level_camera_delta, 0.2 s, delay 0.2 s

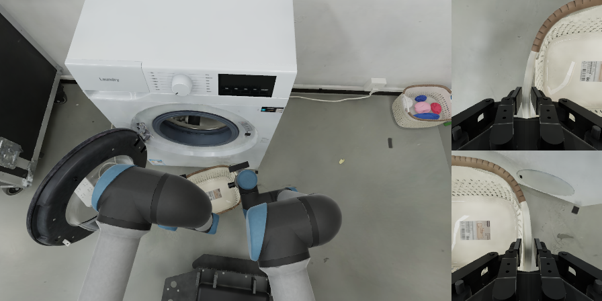R 70 1208 264, -5 99 17, 95 0 30, 18. L -215 1209 178, -11 99 -4, 95 12 29, 17. Camera 1374, 0 94 34, 100 0 0

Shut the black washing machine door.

R500494499500500500531 L500492500500500500532
